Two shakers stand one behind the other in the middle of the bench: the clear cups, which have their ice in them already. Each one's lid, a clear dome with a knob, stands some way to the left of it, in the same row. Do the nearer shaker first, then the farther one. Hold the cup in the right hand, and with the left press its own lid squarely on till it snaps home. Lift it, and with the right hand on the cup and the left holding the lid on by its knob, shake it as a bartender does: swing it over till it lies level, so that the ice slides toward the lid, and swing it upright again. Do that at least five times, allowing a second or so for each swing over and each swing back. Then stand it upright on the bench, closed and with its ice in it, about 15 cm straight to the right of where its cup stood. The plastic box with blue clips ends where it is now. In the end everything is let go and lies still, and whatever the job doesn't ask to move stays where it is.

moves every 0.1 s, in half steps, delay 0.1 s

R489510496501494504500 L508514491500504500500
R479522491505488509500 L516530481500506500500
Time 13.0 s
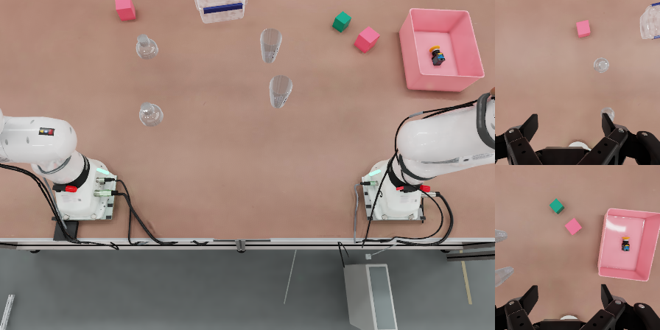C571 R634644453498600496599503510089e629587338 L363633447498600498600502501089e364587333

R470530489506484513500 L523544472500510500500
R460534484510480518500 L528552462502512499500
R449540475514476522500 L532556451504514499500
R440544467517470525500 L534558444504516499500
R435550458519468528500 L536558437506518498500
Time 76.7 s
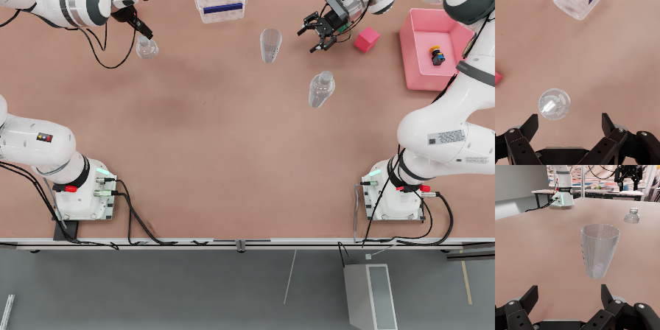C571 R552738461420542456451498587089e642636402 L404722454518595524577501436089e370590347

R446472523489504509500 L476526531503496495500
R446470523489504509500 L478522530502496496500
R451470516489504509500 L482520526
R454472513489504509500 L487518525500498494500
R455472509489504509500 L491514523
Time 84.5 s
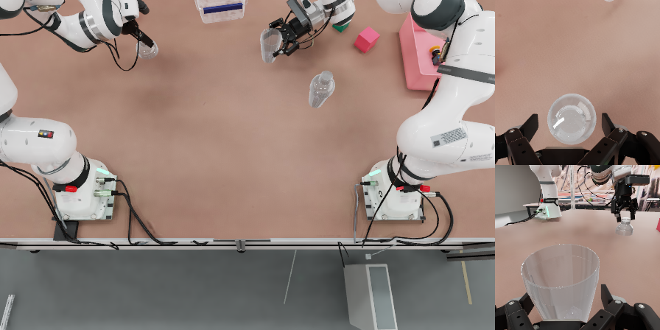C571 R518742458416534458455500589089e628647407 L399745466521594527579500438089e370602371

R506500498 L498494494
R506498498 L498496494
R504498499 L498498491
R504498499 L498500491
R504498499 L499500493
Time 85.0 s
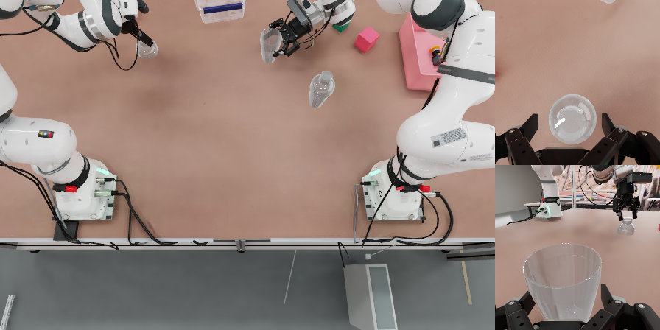C571 R518742457416534457454499589089e628647407 L399745466521594527579500438089e370602371

R504498499 L499500496
R504498499
hold
hold
hold
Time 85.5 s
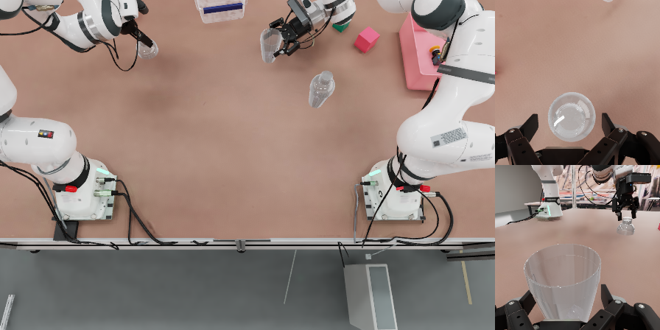C571 R519742458416534457454499589089e628646407 L399744465521594527579500438089e370602370

hold
hold
R500500497500502500460 L500500500500500500460
R500500497500502500460 L498500501500500500460
R500500500500502500460 L498500501500500500460
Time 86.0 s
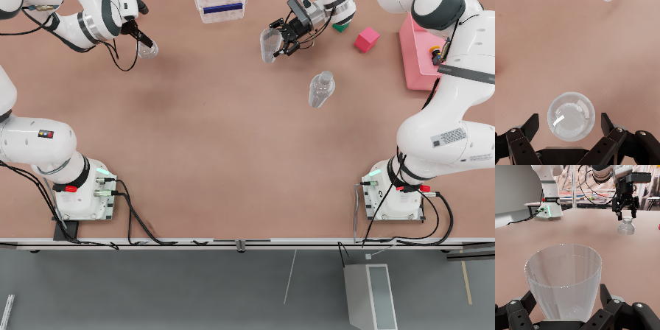C571 R519742457417534457454500589074e628646407 L399745465521594527579500438069e370602370

R500500503500502500460 L500500500500500500460
R498500504500502500460 L501500502500500500460
R498500504500502500460 L501500502500500500460
L501500502500500500460
L501500502500500500460
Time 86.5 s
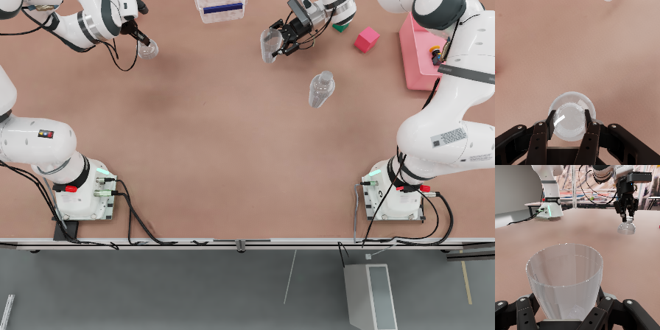C571 R519742457417534457454500589074e628646406 L399745465521594527579500438044e370602370

L501500502500500500460
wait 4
L511472501
L521444500
L524434500
L543428500500502500490
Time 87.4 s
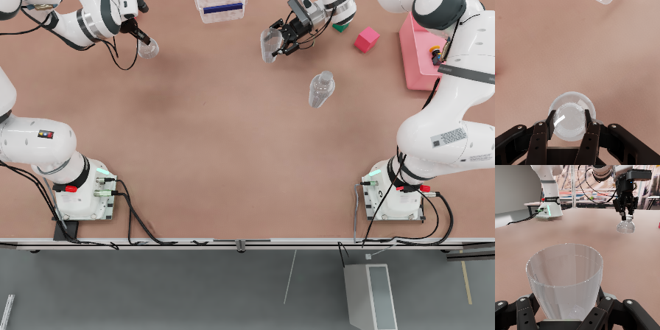C571 R519742457417535457454500589074e628646406 L401740465522594526578499438044e371600367

L558434497
L571442497500504503490
L557462499
L559464502
L561462503501502502490
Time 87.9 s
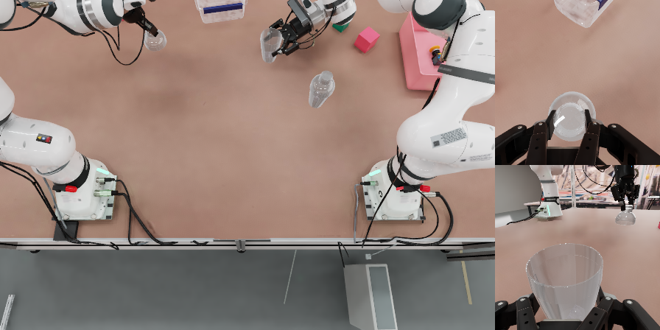C571 R519742457417535457455500589074e628646406 L412729464523594526577499436044e374596360

L568456505501504502490
L555464506
L558460506
L561458506500502503490
L571454505500504503490
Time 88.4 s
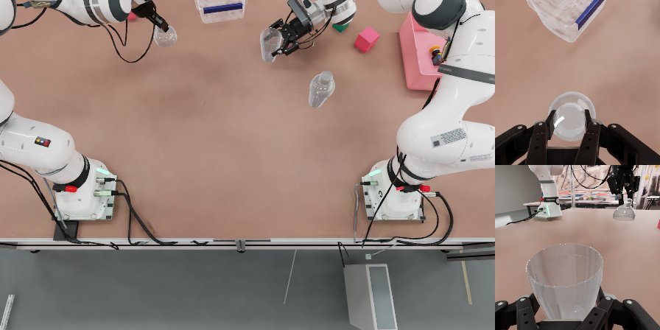C571 R519742458416535457455501589074e628646406 L424722463524594525575499434044e376595357

L556462507
L559462507
L562462508503502503490
L560464509
L570462508503504503490
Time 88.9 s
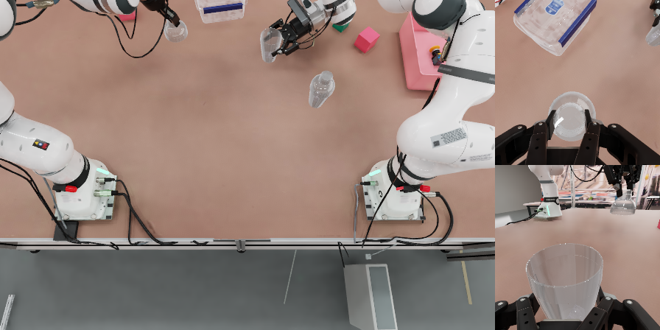C571 R519742458416535457455501589074e628646406 L437714462525594524573499432044e378594355

L576464509
L583468508500504503490
L590474510
L594484511501504502490
L600494515
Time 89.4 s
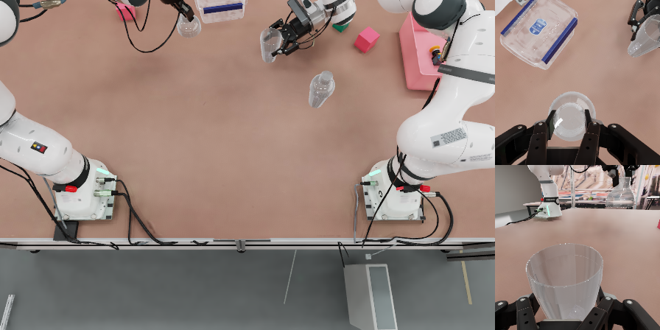C571 R519742457416535457455501589074e628646406 L451706460525594523571499429044e381594354

L604508516501504502490
L606518519500504503490
L608524521500504503490
L610526524501504502490
L610526524501504502490
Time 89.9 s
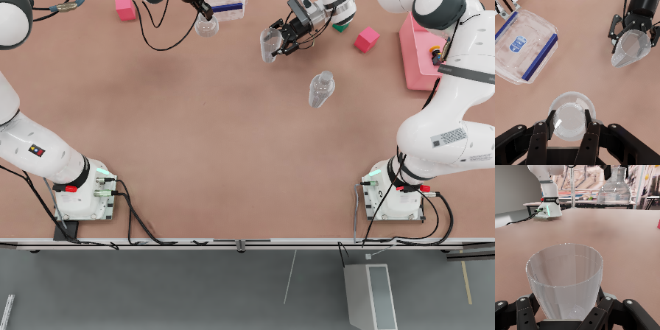C571 R519742457416535457455501589074e628646406 L468705459526594522568499427044e386597357

L610526524501504502490
L610524521
L610524521501504502490
L610524521
L612524523501504502490
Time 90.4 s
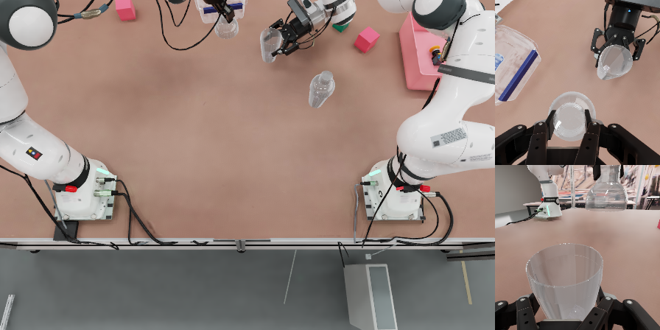C571 R519742457416535457455501589074e628646406 L484706458526594521566499425044e393602362

L612526523501504502490
L612526523
L613526521503504500490
L612528523
L586526524
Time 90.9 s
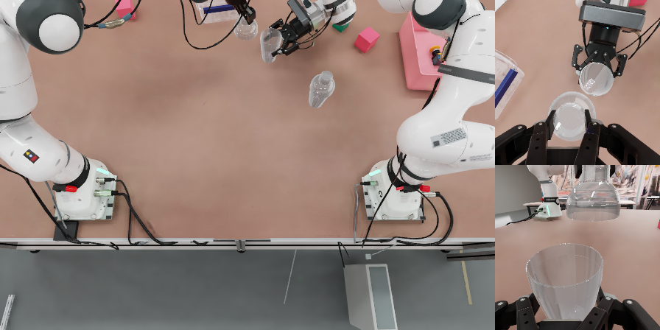C571 R519742457416534457455501589074e628646406 L504706458527594520562498422044e402610366

L578526523503502500490
L569526522
L566524522
L558524521
L554524520504500502490
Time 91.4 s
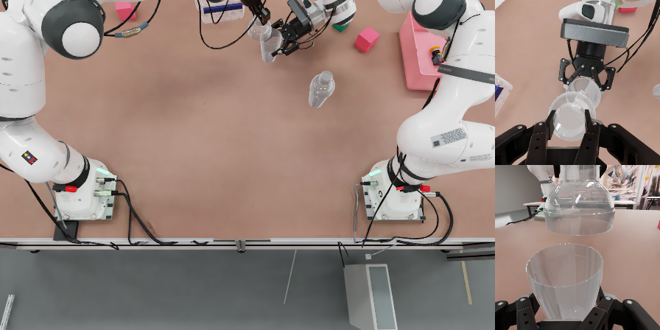C571 R519742457416534457455500589074e628646406 L514707458528594519561498421044e408616369

L545524519
L541524517
L538524517
L536524517
L534526518
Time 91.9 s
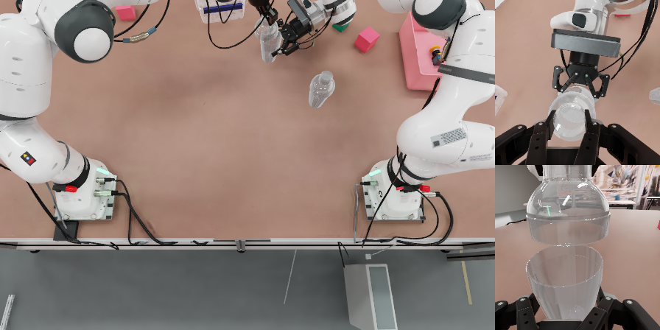C571 R519742457416534457455500589074e628646406 L519707458528594519560498420044e411620370

L534526518
L528526518
L524526519
L518524518
L514524517
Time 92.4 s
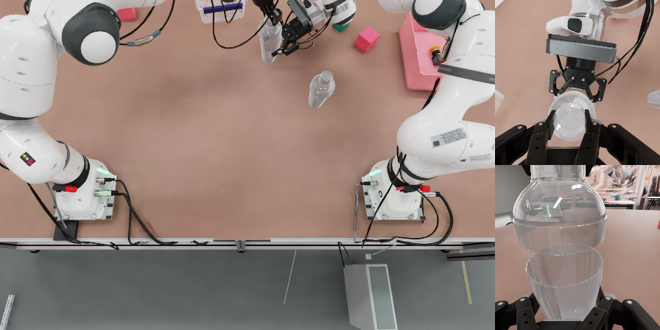C571 R519742457416534457455500589074e628646406 L522707458528594519560498420044e413623371

L513524515
L513524515
L512522514
L512516511
L507508508
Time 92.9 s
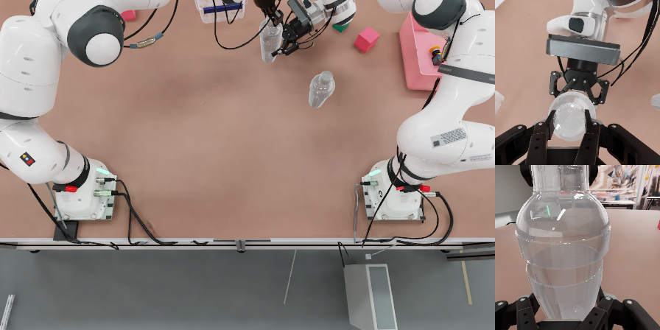C571 R519742457416534457455500589074e628646406 L523710459527594520561500421044e414625372

L502500506
L497494503
L497492500
L495496497
L496498495
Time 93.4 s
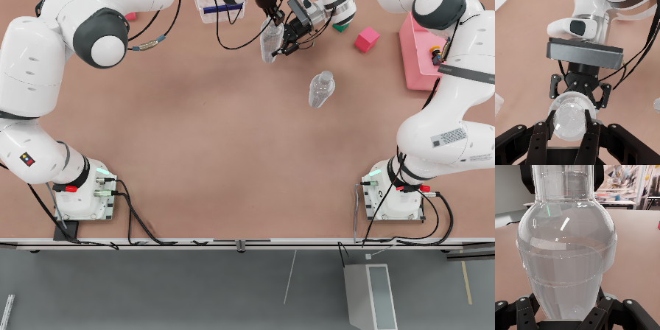C571 R519742457416534457455500589074e628646406 L524710461527594521561500421044e415627372

L495498494
L493498495
L493498495
L493498495
L493498495
L493498495
L493498495
L495500497
L497500497
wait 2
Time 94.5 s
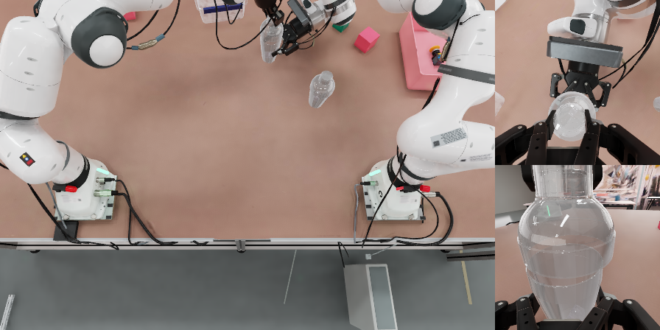C571 R519742457416534457455500589074e628646406 L524710460527594521561500421044e414626372

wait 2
L503504497
L505506493
L505514493
L506520495
L506524498
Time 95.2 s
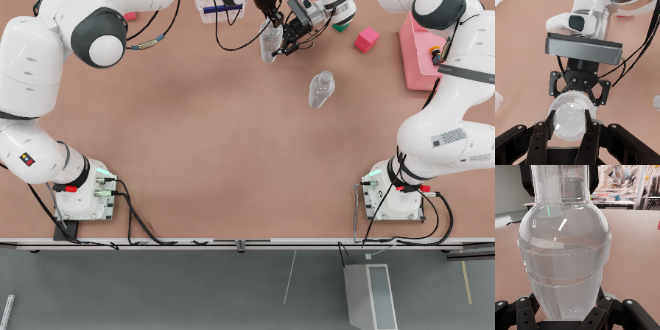C571 R519742457416534457455500589074e628646406 L523711459527594520561500421044e414626372

L506528500
L504534502
L504536505
L504538505
L504542505
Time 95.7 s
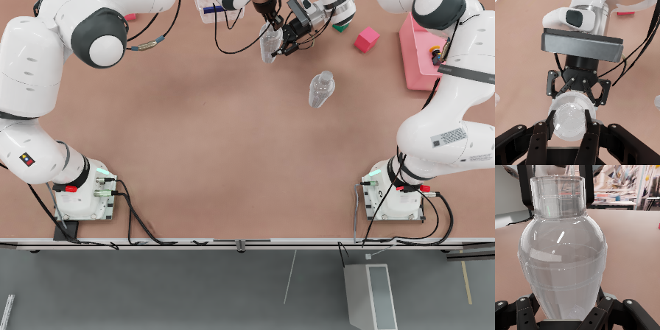C571 R519742457416534457454501589074e628646407 L523714458527594521561500421044e415626372

R503500503 L505540506
R503500503 L505540506
R503500503 L505536506
L505536506
L504536505
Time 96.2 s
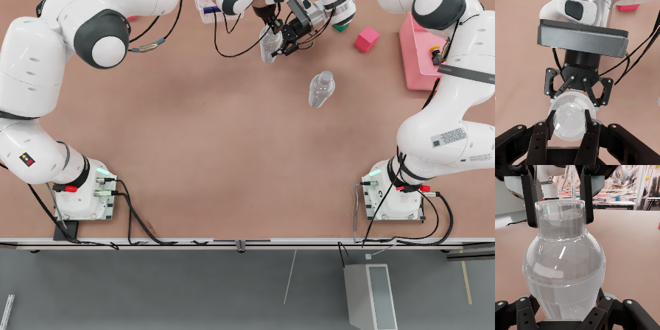C571 R519742457416534457455500589074e628646407 L524718459527594521561500421044e415627372

L504542505
L504548505
L504552505
L503558503
L503562503
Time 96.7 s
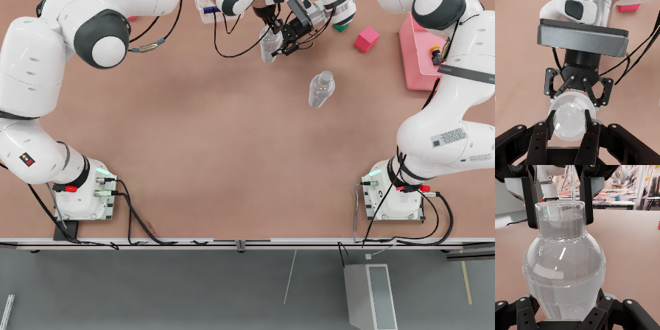C571 R519742457416534457455500589074e628646407 L524718459528594521561500421044e415627372

L503566503
L503568503
L500500500500500500490
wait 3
R499466498 L500472500
R499432498 L500444500
R510398484487500490490 L503414495485500492490
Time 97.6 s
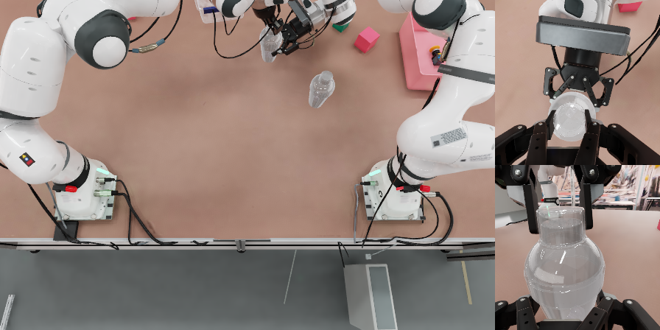C571 R519740458416534458455499589074e628644406 L524717459528593522561501421044e414627373

R521376463470500481490 L507394486469500482490
R531372447457500471490 L511392480455500472490
R537376439450502466490 L513398475449504468490
R535388433449502465490 L512414471446506465490
R534400429449502465490 L513428465446508465490
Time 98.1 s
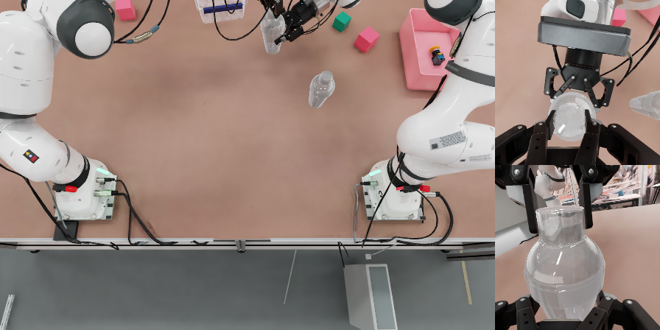C571 R521719452421534449455524586074e629632401 L523697458539592504562477425044e408623375

R528412426449504465490 L509442461446508465490
R524420424446504465490 L506450461446508462490
R520430422447504463490 L500462457446508462490
R516436423447504463490 L496470459448508461490
R510444423447504463490 L491480455446506459490
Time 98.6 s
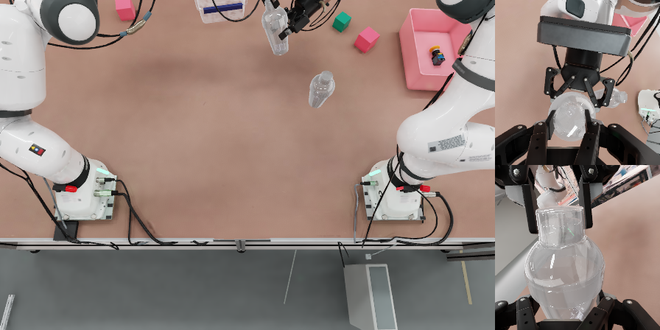C571 R523705439428531438462558573074e628622395 L521686451556580477555444438044e400622380

R505448420447504463490 L487486454446506459490
R496448419447504463490 L481488448446506459490
R491446418449502465490 L477488446449504459490
R486442422450502464490 L474486446449504459490
R485438424450502464490 L472484445451504458490
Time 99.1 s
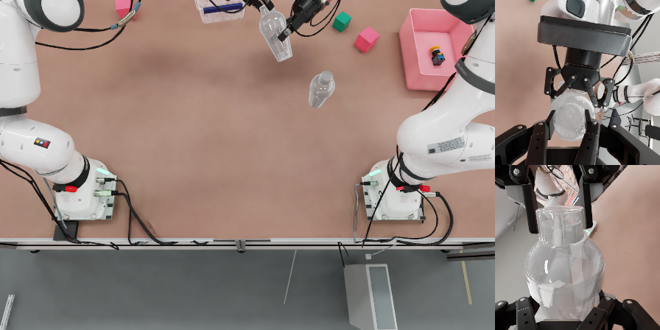C571 R522698424434524429476583550074e626617392 L516684442569556455541418460044e390623385

R480434428449502462490 L470482447451502458490
R478432432449502462490 L471480448449502456490
R478430437449502462490 L472480453449502456490
R476428444450502464490 L474478454449500456490
R475428453450502464490 L476478460451500455490
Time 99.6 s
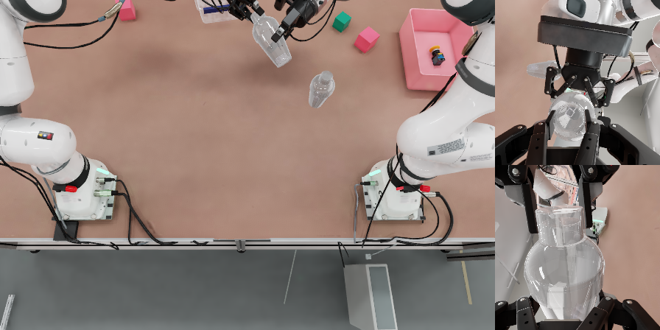C571 R517688412438513422495598521074e624614389 L509682433577526442524404489044e381624390

R475426458450502464490 L477476464451498455490
R475426468450502464490 L480476470451498455490
R476424476450502464490 L482474476451496455490
R477424485450504464490 L484474482452496454490
R476424494450504464490 L488474486452494454490
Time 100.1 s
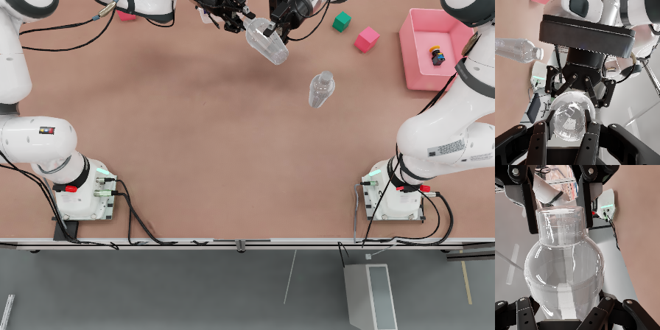C571 R513677405440501420515598490074e622613387 L504680426579492439506402521044e374629394

R485460495477504483490 L493482492481496472490
R493494492506504500490 L497490497511496491490
R498518494527504516490 L501492502534496505490
R499534496542504524490 L503494503548496516490
R500544497550504528490 L503498503556496523490
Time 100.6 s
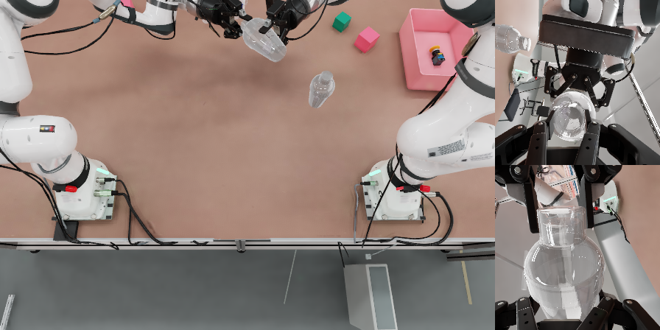C571 R511677403440499420515598488074e622612387 L503680424578487439502403523044e372631395

R502552499555502527490 L504502502561496524490
R500556500558502527490 L506506500559496526490
R498558504558502524490 L506508500558496524490
R495558510558502524490 L504510502558498524490
R492558512558502524490 L503510503558498524490
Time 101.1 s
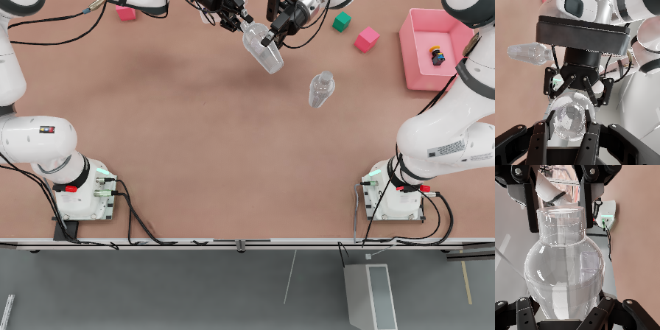C571 R511685403437509423496599515074e621611386 L503681424578519440519402494044e374619387

R490556516556500526490 L503510503556500526490
R489552520555500524490 L501510504555500524490
R487550525555500524490 L501508504553500525490
R484546527553500525490 L501508507553500525490
R482542531553500525490 L500506506552500527490
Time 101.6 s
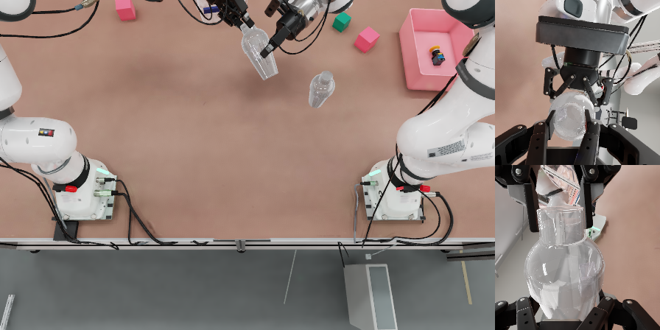C571 R508697407433523430477584549074e621611385 L503684425570554453538417460044e378607375

R481540533553500525490 L500506506552500527490
R477536535552500527490 L498506507550498528490
R476534536552500527490 L497506508550498528490
R473528539550500528490 L495504510550498528490
R470526542549500529490 L494504511550500528490
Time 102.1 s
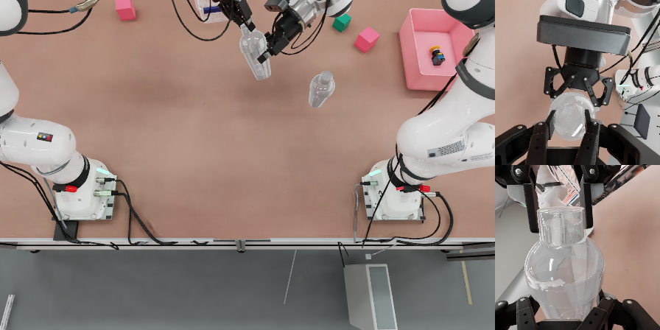C571 R505705414428533439465558574074e620611386 L503686426556579475552443436044e382599363

R466520543547500531490 L491504511548500528490
R463518543546500532490 L491504511548500528490
R461512544544500533490 L490502513548500528490
R461508547544500533490 L490502513548500528490
R459502551546498535490 L490500516548500528490
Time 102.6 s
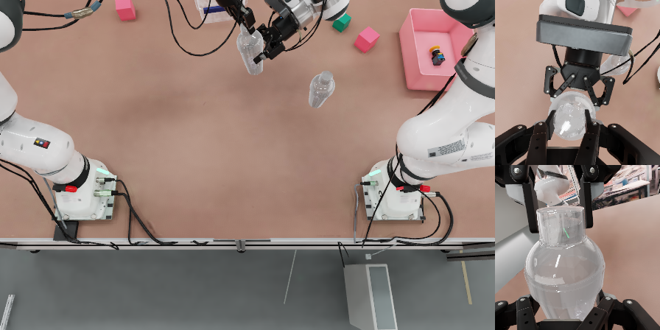C571 R500710422421537451457524587074e620612387 L502687428539592502560477423044e386596354

R459498551546498535490 L489498518549500526490
R477492522516500515490e496512511 L494496511519500507490
R495490491486500499490e496502501 L498496504489502491490
R511484472466502485490 L503494503468502478490
R520482462454502477490 L506492500458502470490
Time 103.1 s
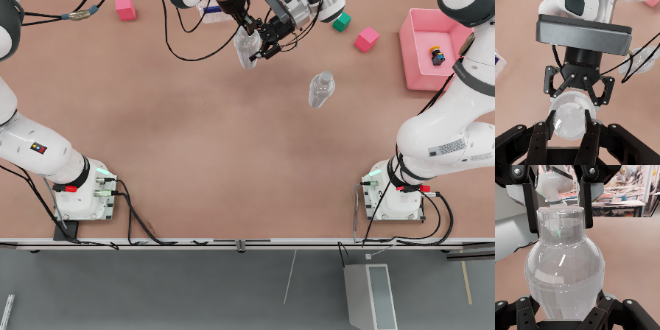C571 R497710425419536454455512589074e620614389 L500687428533594513562489422044e386595351

R526476454451500471490 L512492495451504468490
R534474450450498466490 L518490493450504466490
R541470452450498464490 L523490493449506465490
R545468454451496461490 L529490494447506463490
R547464457451498461490 L530490495448508461490
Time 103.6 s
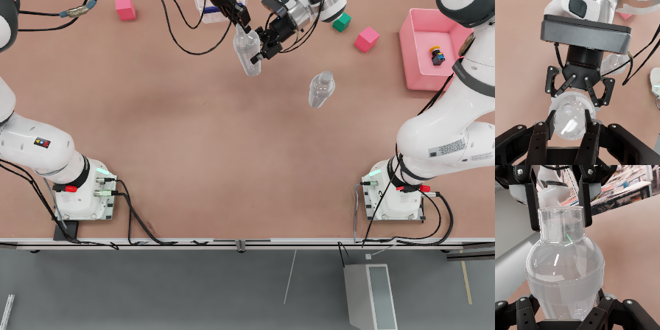C571 R500707417424531443459545579074e620613388 L499686427549586487559457432044e383596355

R547460457451498461490 L532490494448508461490
R546456461451498461490 L531488497448508461490
R544452462449498459490 L531486497448508458490
R541446468449498459490 L530484498448506458490
R538444470451498458490 L528484499449506456490
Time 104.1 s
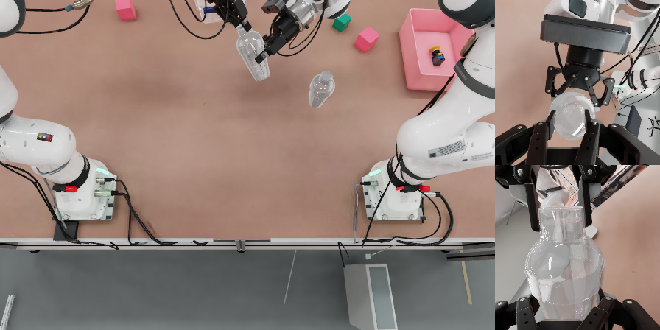C571 R505701409430525433470574560074e620611386 L500685425564567463548427451044e380601366

R536440474452496459490 L527482501449506456490
R533438480452496459490 L528480502451506455490
R529434485451496461490 L525478505451504455490
R525430489451498461490 L525476508452502454490
R522428495451498461490 L523476509452502454490
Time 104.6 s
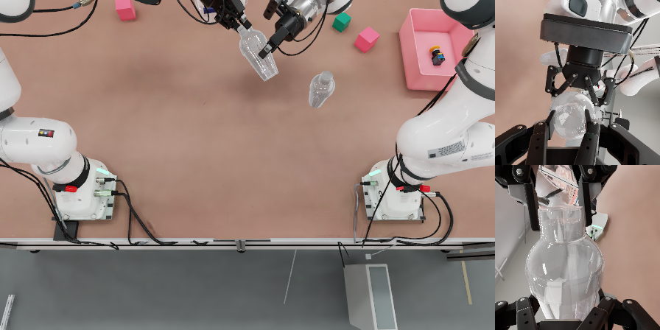C571 R509692403436517425487594533074e620610385 L501683423574539446532408478044e377609377

R517426498451498461490 L523474512452500454490
R514424504449500462490 L520472514452500454490
R509420508450502464490 L520470517451498452490
R505436512462504474490 L518472518466498461490
R503440516466504476490 L517474520470498462490
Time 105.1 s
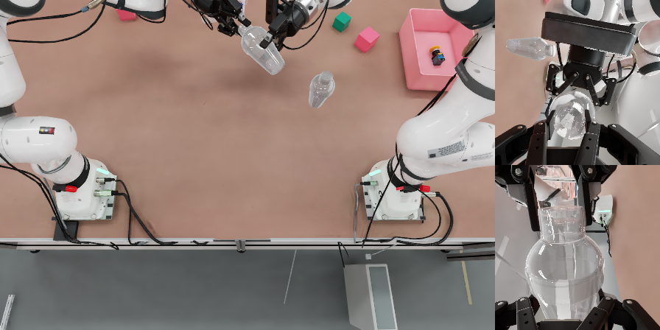C571 R511684401440509421505600507074e620610385 L502682422579510439516401505044e374619387

R502442517468502478490 L515472521473496465490
R500440518466502479490 L515470521473496465490
R497450518476502484490 L513472521481496472490
R496456520477504485490 L513476521484494472490
R496458520478504487490 L511476522485494473490
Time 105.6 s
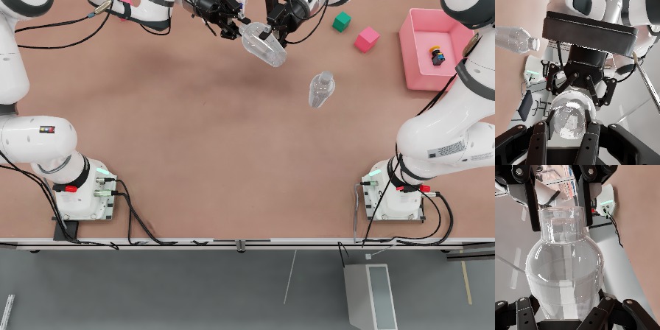C571 R511677401440503420517598490074e620610385 L502681422579490439505403522044e372627393

R496456520478504487490 L511476522483494475490
R495456522477504485490 L512476524482494473490
R494456524475504487490 L511476525482494473490
R494460524478504487490 L511478525483492475490
R495466522484504490490 L511480525490492479490
